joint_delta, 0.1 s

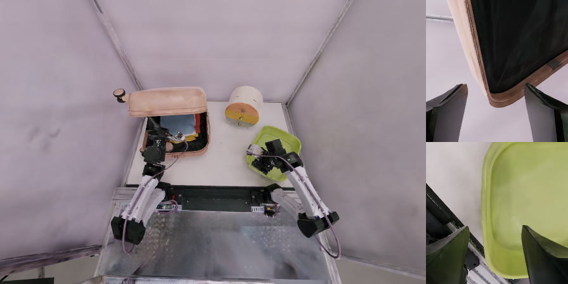R joints 22 48 54 -71 -8 -39, 147 -247 159, 34 27 -90, 85 -50 17, 55. L joints -11 36 26 24 -13 95, 289 320 347, 97 3 25, 24 5 -97, 60. Camera -165 19 969, 49 1 -87, 2 -100 0

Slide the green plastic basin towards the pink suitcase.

R498494480487502503501 L482521506600427522499
